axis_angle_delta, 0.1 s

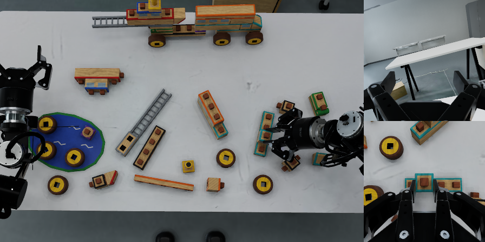R 374 -212 66, 13 48 -87, 96 -28 0, 31. L 568 405 218, 100 2 7, 4 -97 -25, 88. Camera 166 21 1005, 26 0 -97, -1 -100 0

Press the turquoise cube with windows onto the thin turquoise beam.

right position: 0.0 0.0 0.0; rotation: -0.70 -0.18 0.69 0.1; gripper: 0.0
